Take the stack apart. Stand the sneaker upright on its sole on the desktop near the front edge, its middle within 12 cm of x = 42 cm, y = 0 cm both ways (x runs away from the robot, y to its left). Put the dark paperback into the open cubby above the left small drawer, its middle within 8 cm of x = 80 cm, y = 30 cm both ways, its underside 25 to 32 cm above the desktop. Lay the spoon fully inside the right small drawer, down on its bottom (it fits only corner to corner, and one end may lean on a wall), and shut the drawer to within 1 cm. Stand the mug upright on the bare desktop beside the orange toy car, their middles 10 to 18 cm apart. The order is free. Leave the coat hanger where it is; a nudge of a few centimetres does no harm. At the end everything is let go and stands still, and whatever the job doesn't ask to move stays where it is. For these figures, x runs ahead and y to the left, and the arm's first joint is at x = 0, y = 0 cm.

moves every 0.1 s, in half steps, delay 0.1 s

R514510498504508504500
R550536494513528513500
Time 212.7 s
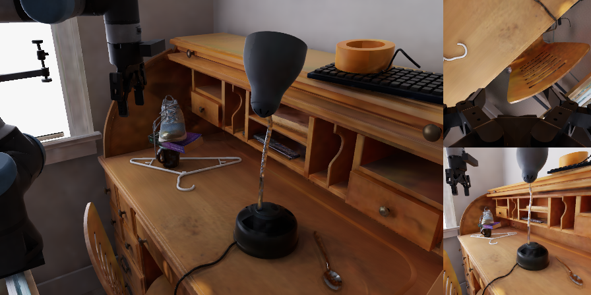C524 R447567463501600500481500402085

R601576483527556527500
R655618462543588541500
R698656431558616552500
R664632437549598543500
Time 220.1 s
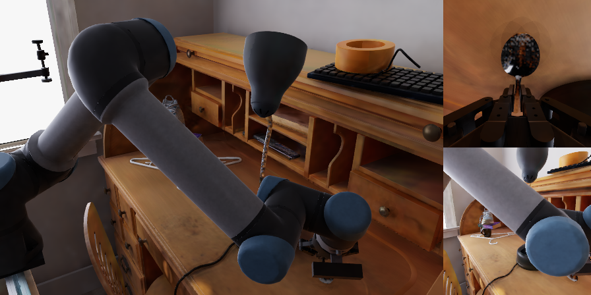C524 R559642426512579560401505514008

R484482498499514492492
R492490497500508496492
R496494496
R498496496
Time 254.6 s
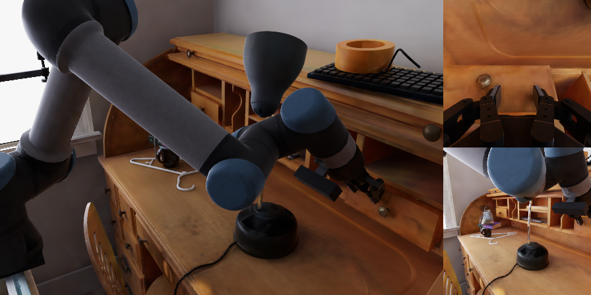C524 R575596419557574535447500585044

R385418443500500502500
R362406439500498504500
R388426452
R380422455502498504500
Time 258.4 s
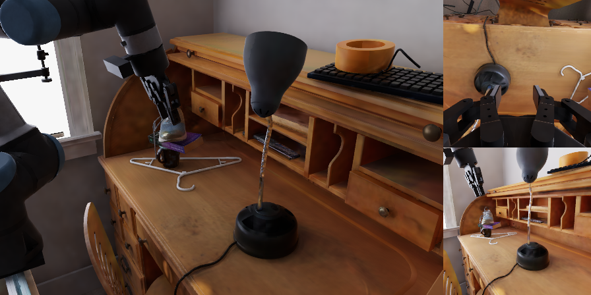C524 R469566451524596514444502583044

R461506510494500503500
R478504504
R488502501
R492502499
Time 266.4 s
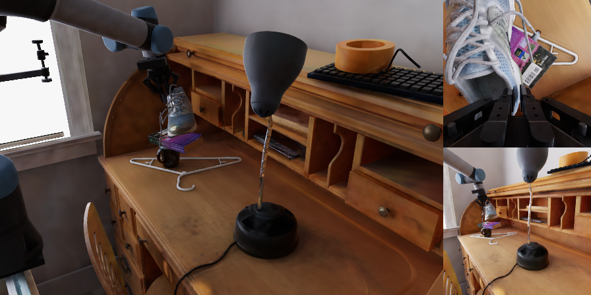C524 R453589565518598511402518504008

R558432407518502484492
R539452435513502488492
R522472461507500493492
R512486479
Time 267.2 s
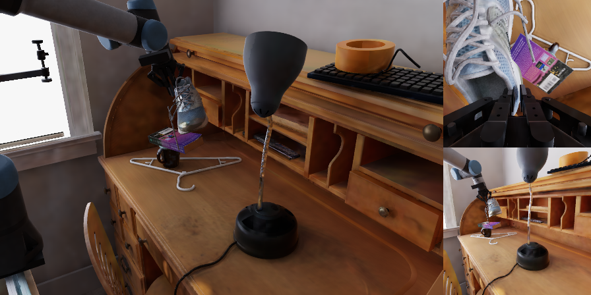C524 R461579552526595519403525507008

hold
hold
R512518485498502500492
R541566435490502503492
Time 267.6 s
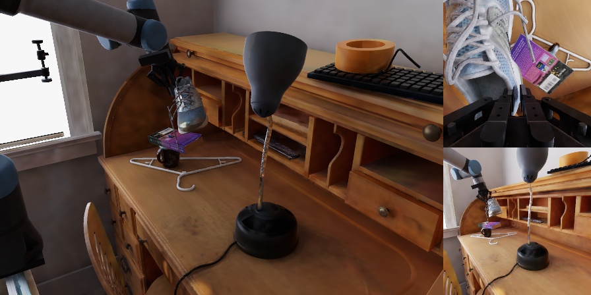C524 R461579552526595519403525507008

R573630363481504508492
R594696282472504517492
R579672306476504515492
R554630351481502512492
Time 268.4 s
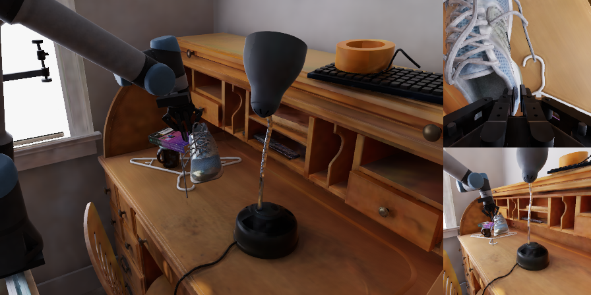C524 R474610516517598504402517506008

R486622337488502519492
R472618338488502521492
R469596369492502517492
R473570404493502513492
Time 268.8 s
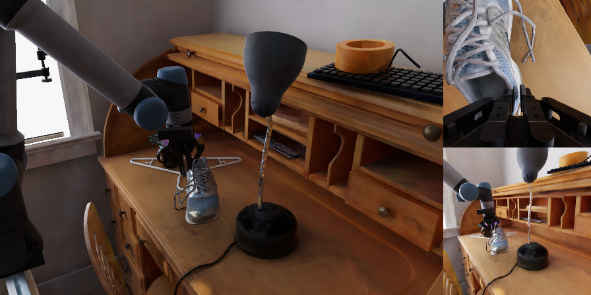C524 R474627493508600498401508506008

R481546440497500508492
R488526467499500506492
R494514483
R495508492
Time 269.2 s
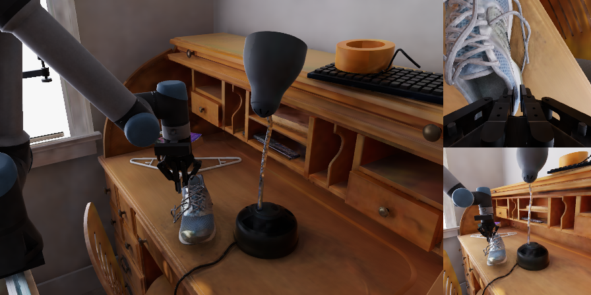C524 R471633484504600496400505507008

R498506496
R498506498
R498504500
hold
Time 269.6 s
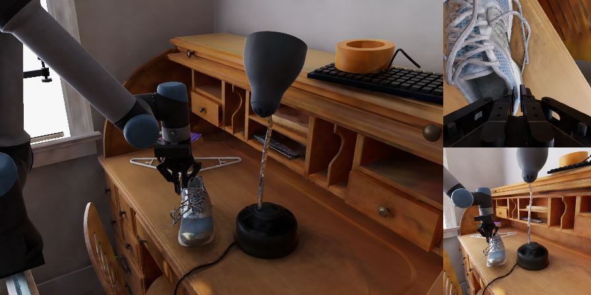C524 R471634483504600496400504507008

hold
hold
hold
hold
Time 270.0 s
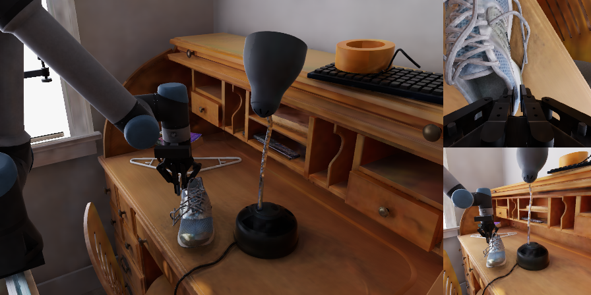C524 R471634483503600496400503507008

hold
hold
hold
hold
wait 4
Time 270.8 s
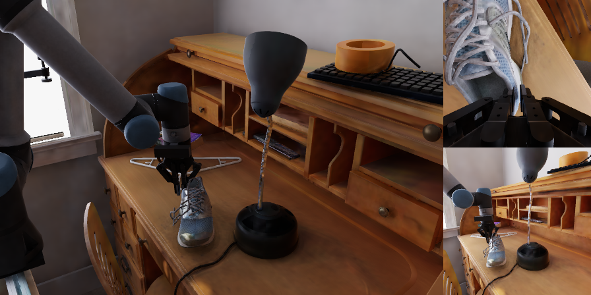C524 R471634483503600496400503507008

hold
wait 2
R500500500500500498540
R500500500500500500540
R494464503500500498540
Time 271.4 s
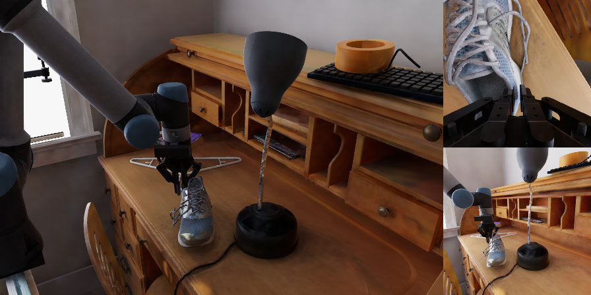C524 R471634483503600496400504507008

R486428504498500500540
R477414511498496486540
R470410519499492472540
R467424526499488456526
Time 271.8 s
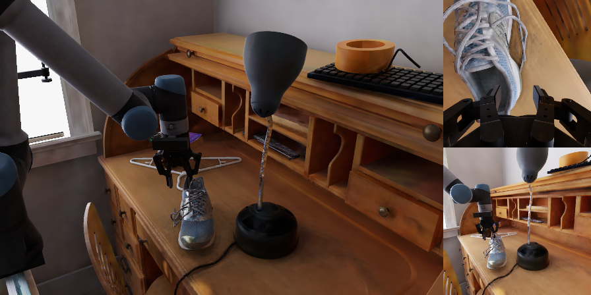C524 R470627484505600496400506506046

R465440530500484446522
R465452532501482439519
R463460532501482437508
R463462532501480437500
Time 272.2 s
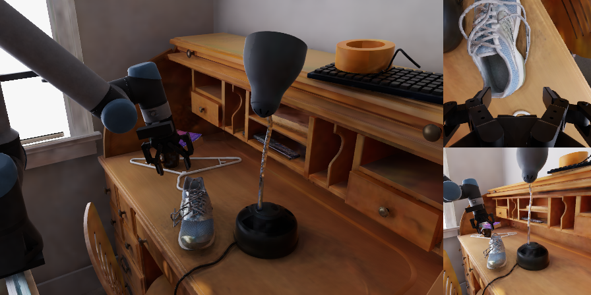C524 R466619488526596497404526500070

R463464532501480437500
R461464533501480436500
R461464531501480436500
R463466530499482438500
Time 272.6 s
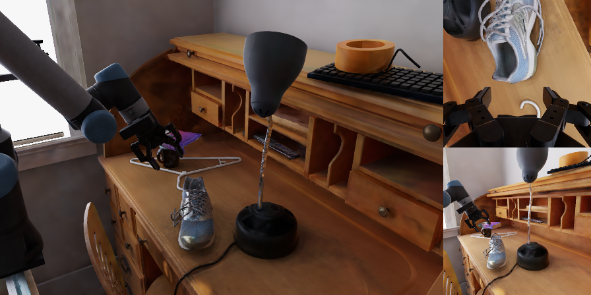C524 R463614492551586501415551493070

R463468528499482442500
R472478519499488456500
R479486512499492472500
R487496506498496484500
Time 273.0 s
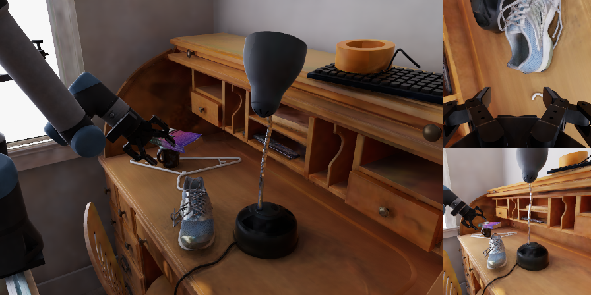C524 R459610496571571505430571488070

R490500501499498494500
R494504499
R496506496
R496506496
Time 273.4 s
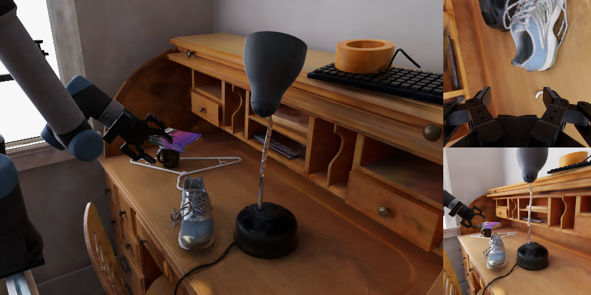C524 R458609496574567506434574487070

R498506498
R498504498
hold
hold
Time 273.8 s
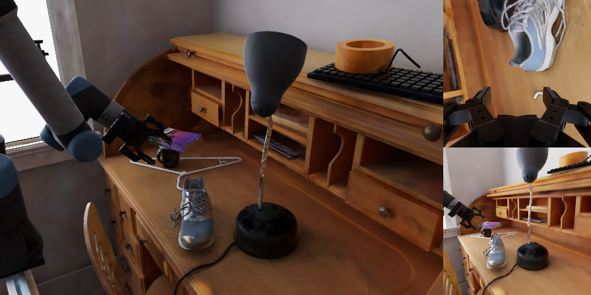C524 R457609496574567506434574486070

R500500516500496498500
R496500557501486494500
R487502616502472486500
R468510683505456477500
R436520739511442471500
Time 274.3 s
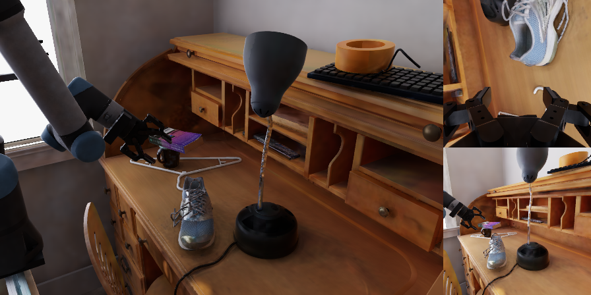C524 R457610502575566510436575483070

R440520702509450475500
R406532718513444472500
R374546720515442472500
R392538671511454477500
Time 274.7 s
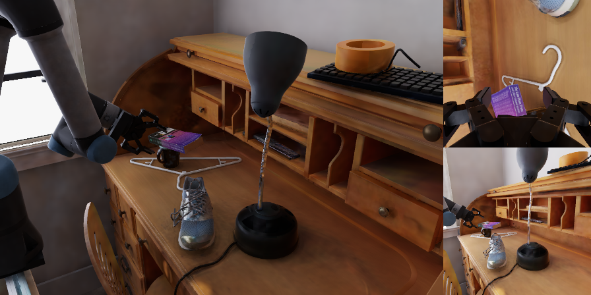C524 R449613528577557529450582473070

R370548668513454476500
R369550644514458480500
R384544616512466483500
R414532580509476489500
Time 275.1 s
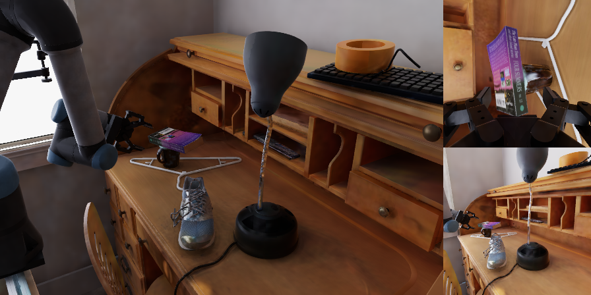C524 R435619548574548547464588468070

R445518548505484493500
R471508525504492496500
R485502514
R493500507
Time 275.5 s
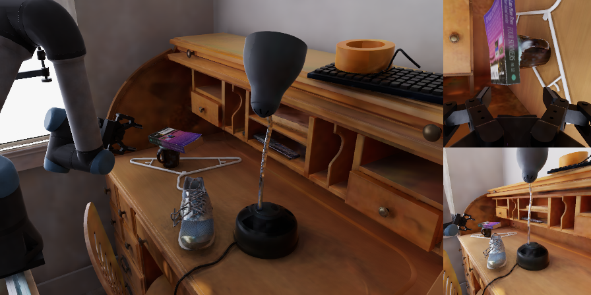C524 R426622556572544554469590468070

R496498504
hold
hold
hold
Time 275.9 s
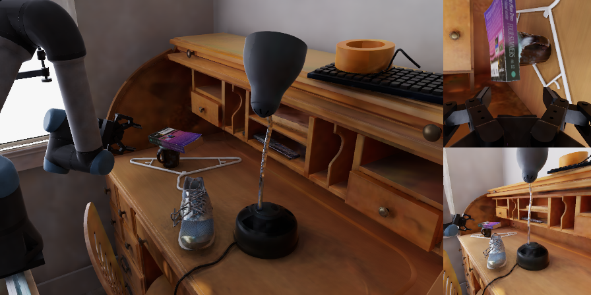C524 R425622556571543555470590468070

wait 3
R522502518506504495500
R567510555517514486500
R608522584530524479500
R619528587534526476500
R596524568526522481500
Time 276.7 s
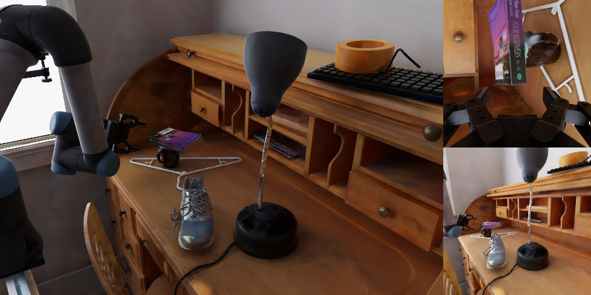C524 R432623562576536554473593475070

R563518541519514488500
R536512520509508493500
R519508508504504498500
R510504503
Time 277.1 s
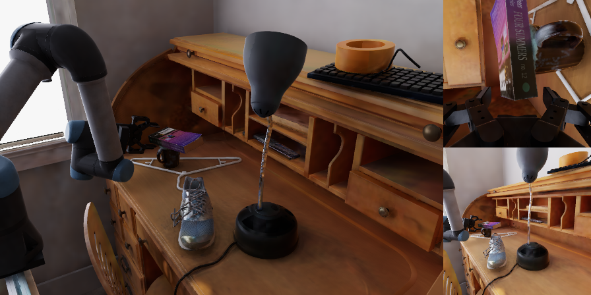C524 R441625568582526552478596486070

R506502501
hold
hold
hold
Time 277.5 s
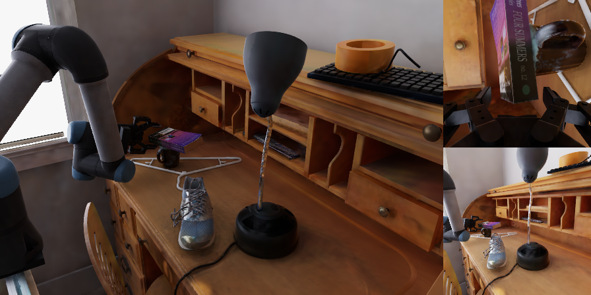C524 R442625569582526551478597486070

hold
hold
R498498498500500500460
R498496498500500500460
R498486498502500500460
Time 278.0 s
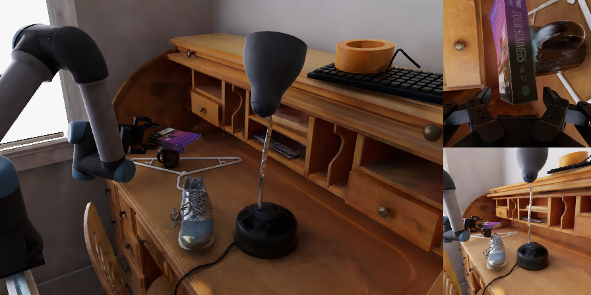C524 R442625569582526551478596486070

R498476500
R498466500502500500460
R498458500500500500460
R495432491500494496468
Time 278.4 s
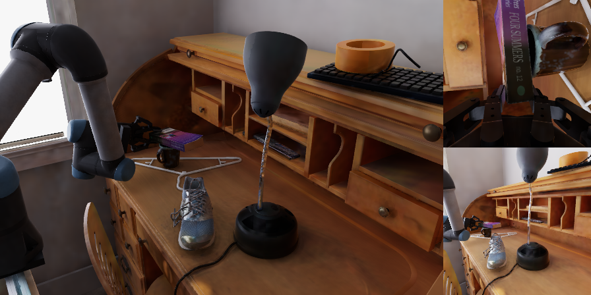C524 R442623569582526551478597486031

R490406481501490492470
R497370472500480486472
R502342468502472480473
R510322465503464475473
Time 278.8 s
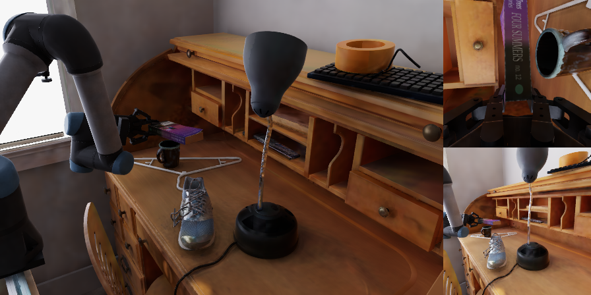C524 R441614567581524554481597485027

R509356471504470479490
R511352471504464479490
R509372475506456485490
R510380479509448489490
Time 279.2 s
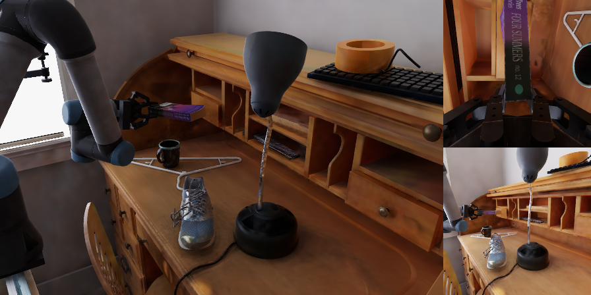C524 R443596563574517565491598484027

R508404483512440497490
R505426487514436500490
R501444490515436504490
R499456492515438506490
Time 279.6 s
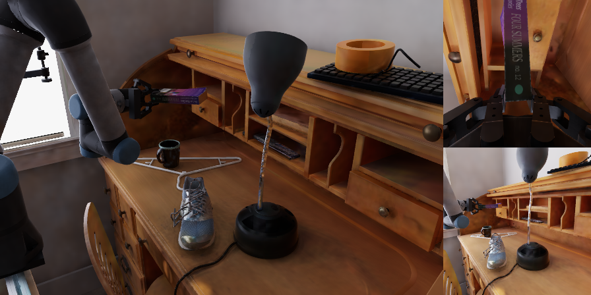C524 R444584561555513583496599487027

R497468494511454505490
R497478494506468503490
R498486496504482500490
R498490498502492500490
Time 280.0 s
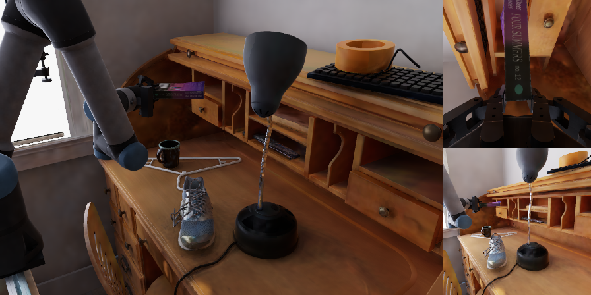C524 R445581561539511591496599490027

R498492498
R498494500
R498494500
R498496500
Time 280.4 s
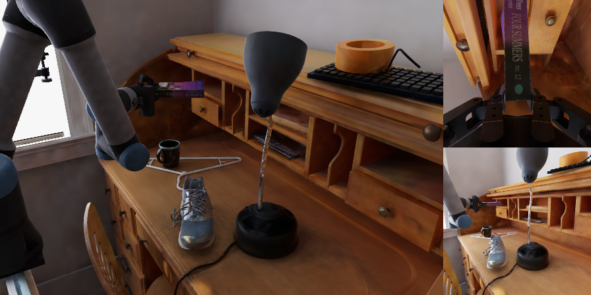C524 R444580561537510592496599491027

hold
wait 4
R513502511500498500490
R552506534502494498490
R606512565502488496490
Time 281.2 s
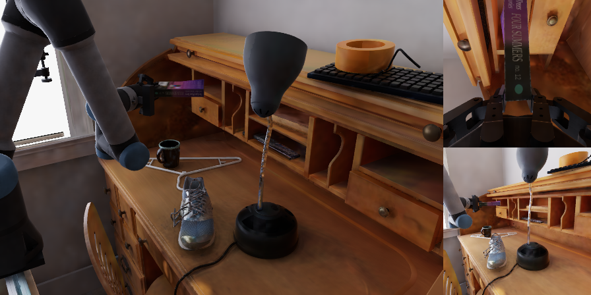C524 R445579561537510592496600491027

R659518589501482494490
R694520597501480492490
R699520590501480492490
R669518570501482494490
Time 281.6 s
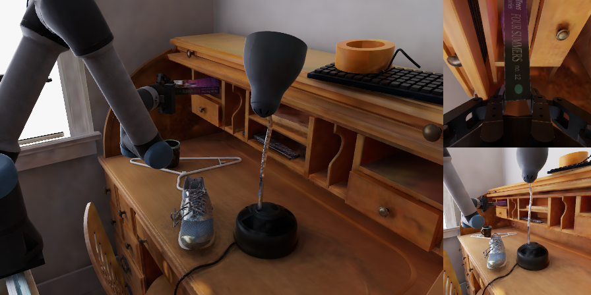C524 R460581570531508595499600492027

R620514545502488496490
R575510524500492498490
R542508511
R523506505
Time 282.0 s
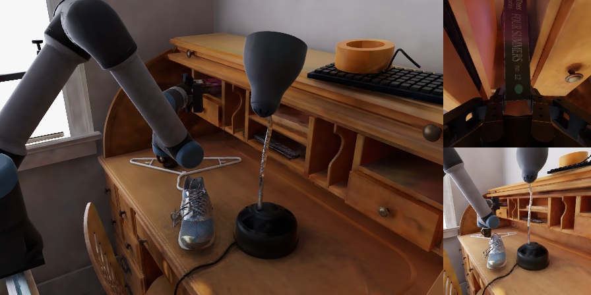C524 R476582577526507596502600492027

R512506503
R508506501
R506506499
R504504500
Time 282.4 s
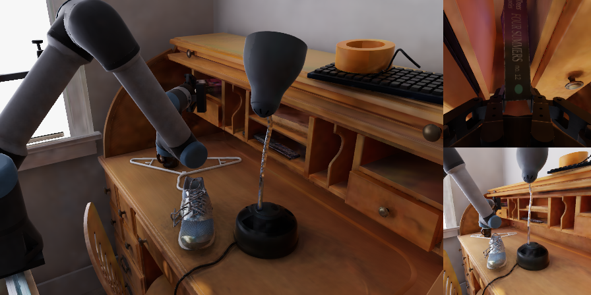C524 R478582578525507597502600492027

hold
hold
hold
R498498498500500500517
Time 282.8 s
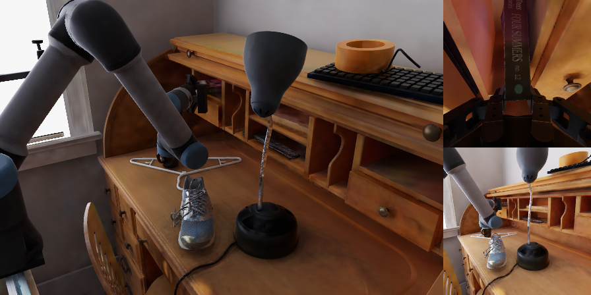C524 R478583578525507597502600492027

R498498498500500500517
R498498498500500500517
R498498500500500500517
R498498500500500500517
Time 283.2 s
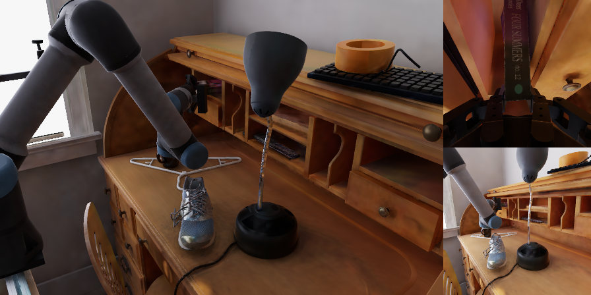C524 R478583578525508597502600492033

hold
hold
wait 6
R493500491502512500500
R488500479504524500500
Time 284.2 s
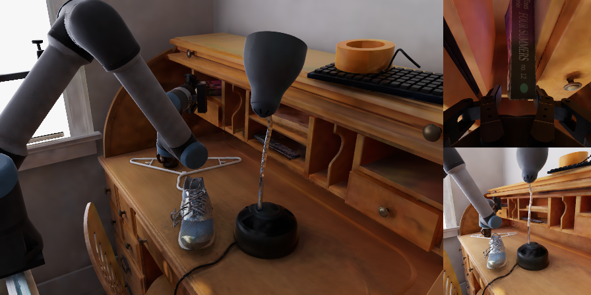C524 R478583577525508596502600492044

R487500477506528499500
R484500470508536499500
R482498466508540499500
R482498468506536501500
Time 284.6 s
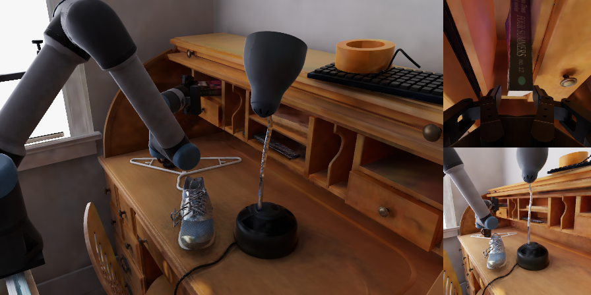C524 R477583575536506593501600493044

R482498466508538501500
R480498462508540501500
R482498468506536499500
R480498464508538499500
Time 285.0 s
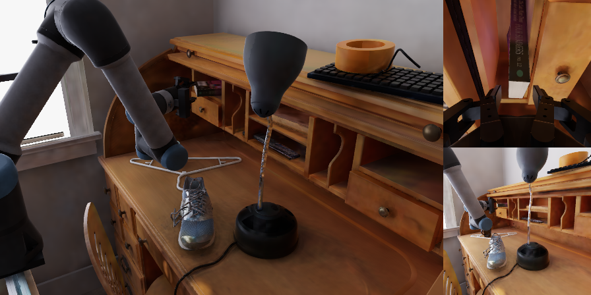C524 R475583571550503586500600496044

R480498462508540499500
R482498468506536499500
R485484476506526501500
R490470483504516502500
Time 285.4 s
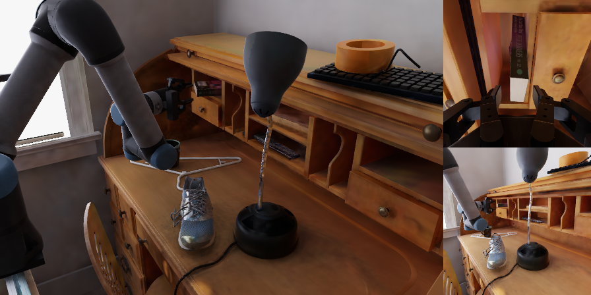C524 R473583567563501578500600499044

R504470496502508500500
R517476506
R528486515
R537492522
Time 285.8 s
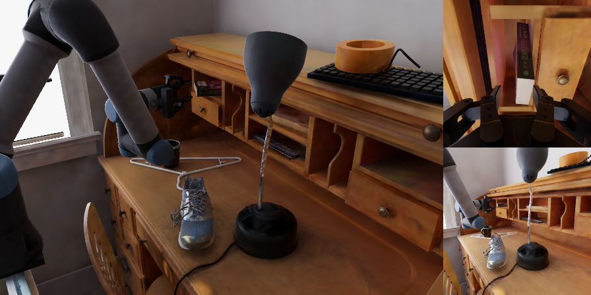C524 R472580566567500574500600500044

R539496522
R541500524
R543502523
R545502525
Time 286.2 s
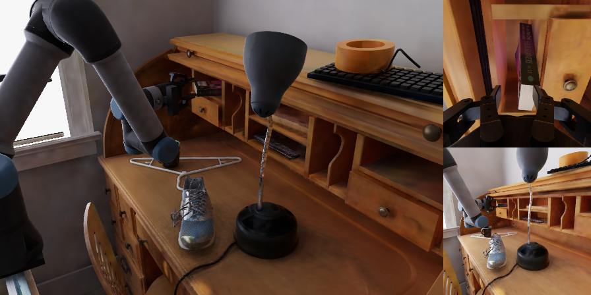C524 R476579569567500574500600500044

R547504525
R545504525
R534504518
R523504511
